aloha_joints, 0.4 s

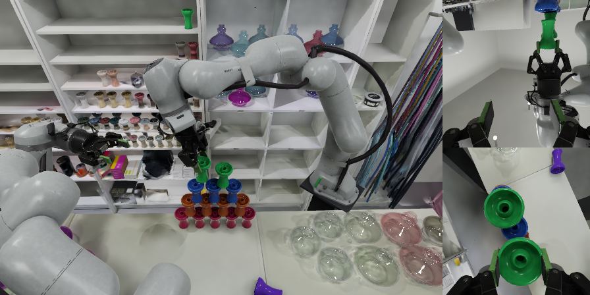R joints 35 32 38 -68 -3 80 -133, 253 89 561, -35 -14 -93, -40 92 1, 55. L joints 23 55 -46 -66 -37 45 -66, 453 268 602, -93 -38 2, 38 -93 1, 79. Camera -206 473 1136, 53 -55 -65, -72 -69 0
[0.394, 0.961, -0.797, -1.160, -0.644, 0.785, -1.154, 0.91, 0.604, 0.557, 0.655, -1.191, -0.051, 1.392, -2.320, 0.63]

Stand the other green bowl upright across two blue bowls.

[0.400, 0.946, -0.796, -1.177, -0.642, 0.791, -1.147, 0.91, 0.606, 0.548, 0.655, -1.200, -0.033, 1.382, -2.293, 0.17]
